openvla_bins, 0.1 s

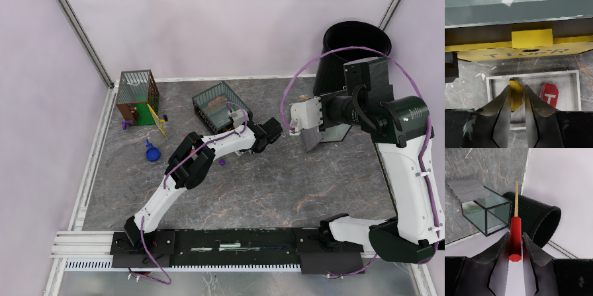R 259 -114 687, -30 -21 93, -19 -94 -27, 14. L 67 -27 1081, -35 -24 91, 87 -46 21, 14. Camera 949, -4 -50 -86

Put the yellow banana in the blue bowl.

128 128 128 128 128 128 0 128 124 123 130 131 126 0
